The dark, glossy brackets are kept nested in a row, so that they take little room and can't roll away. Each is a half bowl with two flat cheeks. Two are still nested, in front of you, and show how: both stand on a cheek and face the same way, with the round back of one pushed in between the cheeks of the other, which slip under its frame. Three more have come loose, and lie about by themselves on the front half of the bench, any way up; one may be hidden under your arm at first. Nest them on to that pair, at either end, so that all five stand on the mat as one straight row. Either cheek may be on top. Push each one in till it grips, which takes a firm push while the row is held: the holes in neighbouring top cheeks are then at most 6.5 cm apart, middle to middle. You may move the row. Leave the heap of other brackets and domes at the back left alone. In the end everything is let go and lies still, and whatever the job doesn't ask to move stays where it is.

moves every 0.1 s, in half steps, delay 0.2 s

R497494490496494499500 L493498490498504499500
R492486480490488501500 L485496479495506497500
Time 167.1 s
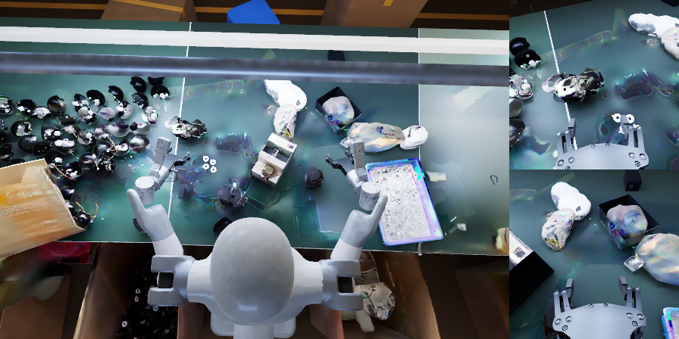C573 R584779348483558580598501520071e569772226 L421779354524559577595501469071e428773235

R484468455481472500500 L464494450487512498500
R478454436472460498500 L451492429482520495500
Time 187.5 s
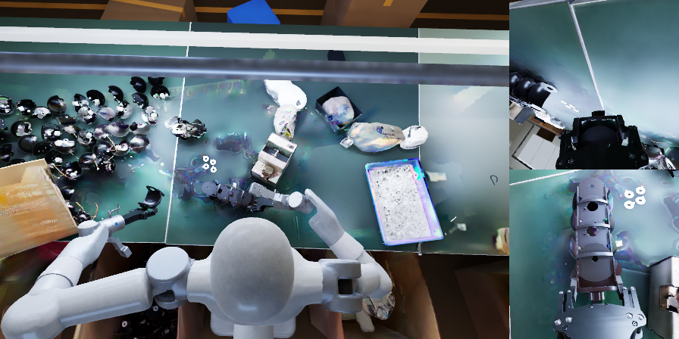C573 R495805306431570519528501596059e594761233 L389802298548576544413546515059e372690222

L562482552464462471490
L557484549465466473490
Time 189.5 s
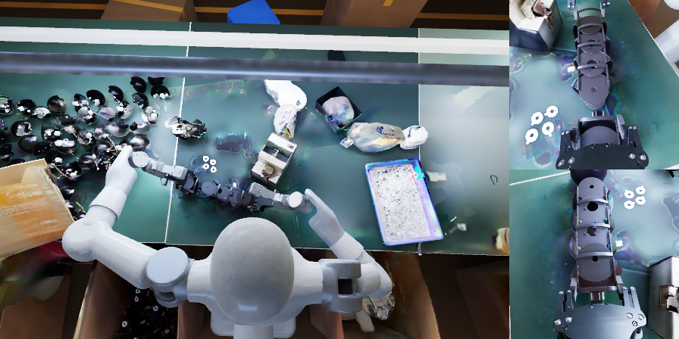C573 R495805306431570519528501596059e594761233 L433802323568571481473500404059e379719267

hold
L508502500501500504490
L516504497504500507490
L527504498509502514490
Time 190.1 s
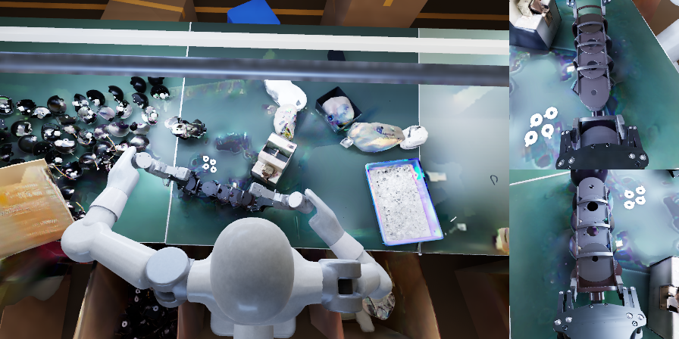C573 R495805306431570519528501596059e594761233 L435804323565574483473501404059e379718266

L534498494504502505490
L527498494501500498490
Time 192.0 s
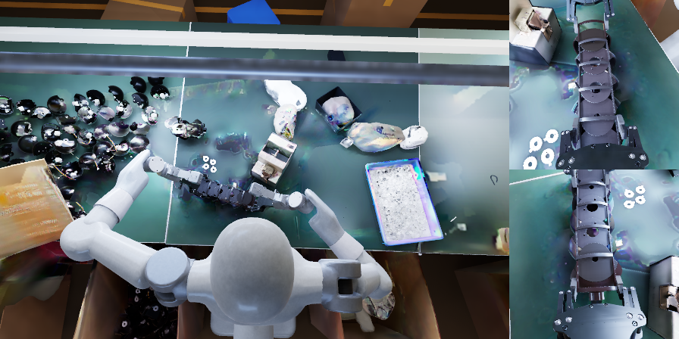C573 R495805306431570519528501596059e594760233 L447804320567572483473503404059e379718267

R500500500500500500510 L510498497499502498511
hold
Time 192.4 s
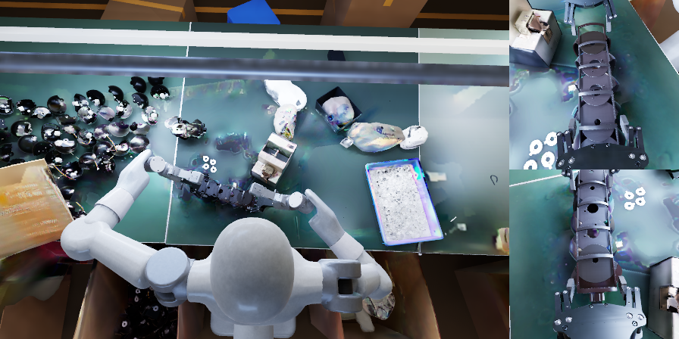C573 R495805306431570519527501596069e594761233 L448804320568572483472503404070e379718268

hold
hold
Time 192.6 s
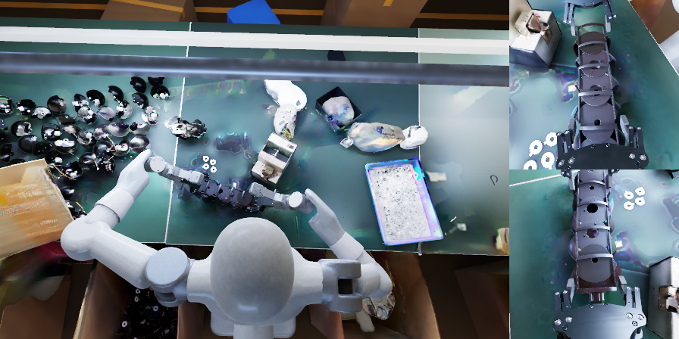C573 R495805306431570519527501596069e594760233 L448804320568572483472503404070e379718268

hold
R511490496 L490488503
R523478493 L478476505
R536454489 L464452513
R544438487 L457434517
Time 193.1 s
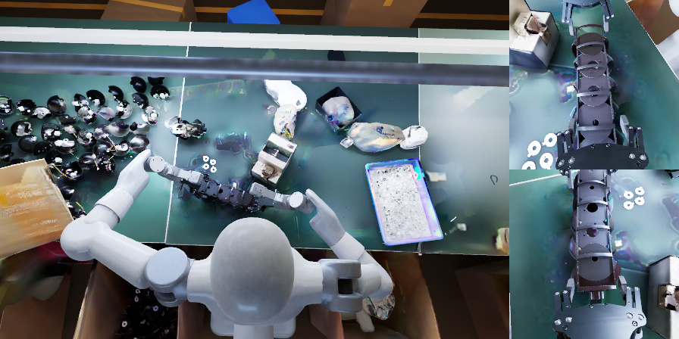C573 R496804305431570519527501596069e595760233 L447803319568571481471502404070e379717267

R539430490 L462426520
R529432493 L471426515
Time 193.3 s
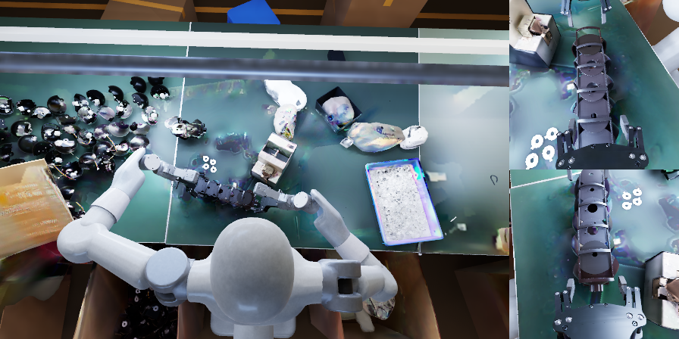C573 R501797304431570519528501596069e599757231 L443796320568571481471502404070e377715265

R518450497 L483446512
R512466498 L488464510
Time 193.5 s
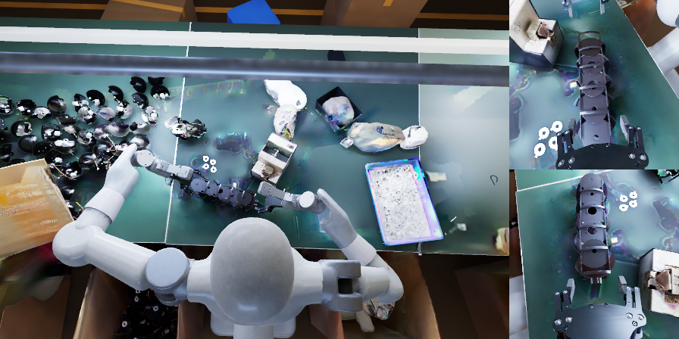C573 R503792303431570519528501596069e601755231 L440791321568571481471502404070e376713264

R506484498 L494484506
R502492499 L495492506
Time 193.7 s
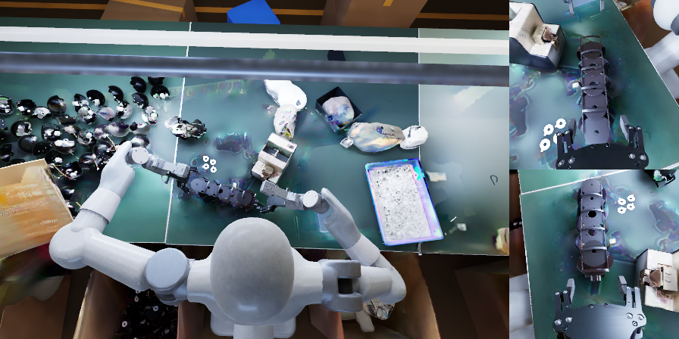C573 R505787303431570519528501596069e603753231 L439785321568571482471502404070e376711263

L497498503
L497498503
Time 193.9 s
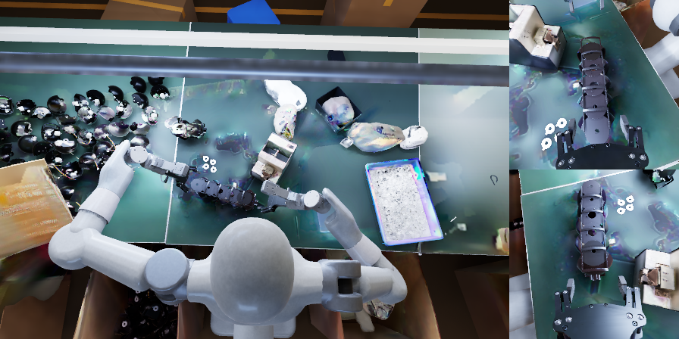C573 R505786303431570519528501596069e603753231 L439785322568571482471503404070e375711262

L497498503
L499498502
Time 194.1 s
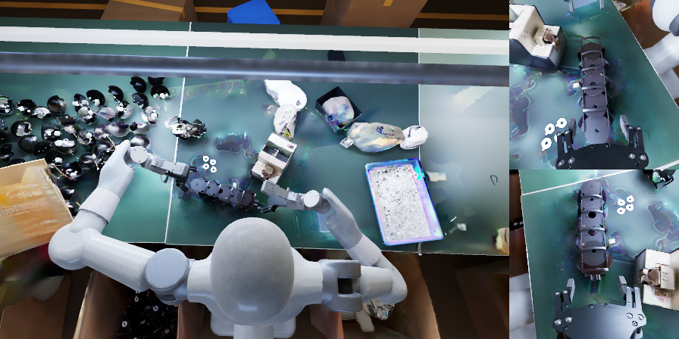C573 R505786303431570519528501596069e603753231 L439785322568571482471503404070e375711262

hold
hold
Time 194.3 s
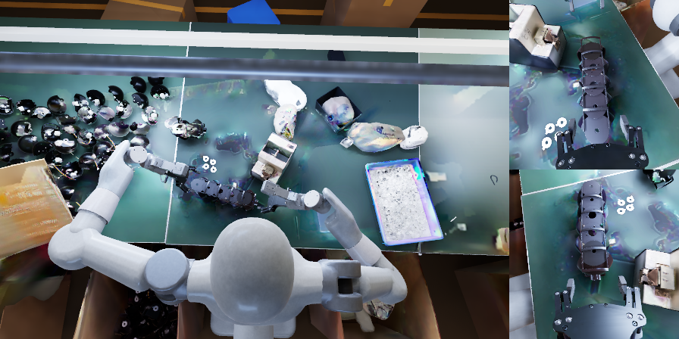C573 R505786303431570519528501596069e603753231 L438785322568571482472503404070e375711262

hold
hold
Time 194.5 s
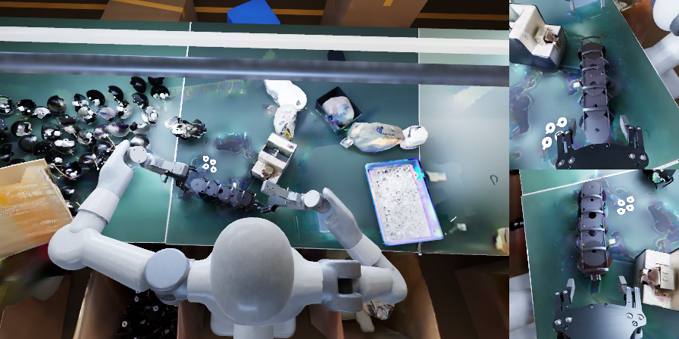C573 R505786303431570519528501596069e603753231 L438785322568571482472503404070e375711262

hold
hold
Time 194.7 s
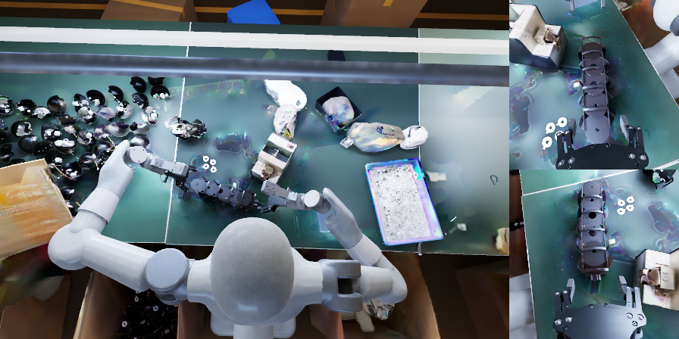C573 R505786303431570519527501596069e603753231 L438785322568571482472503404070e375711262

hold
hold
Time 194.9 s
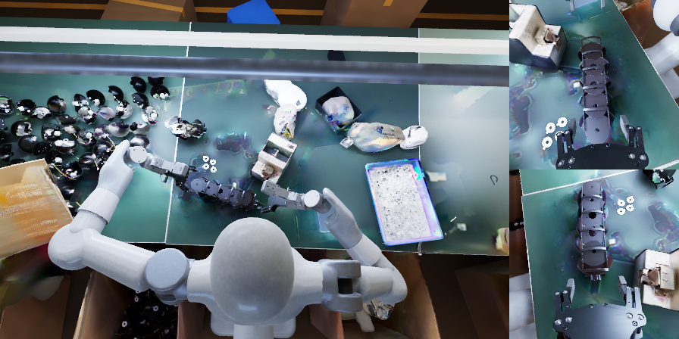C573 R505786303431570519527501596069e603753231 L438785322568571482472503404070e375711262

hold
hold
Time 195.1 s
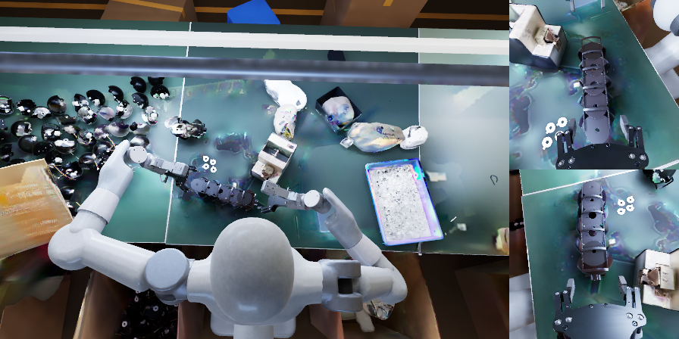C573 R505786303431570519527501596069e603753231 L438785322568571482472503404070e375711262

done
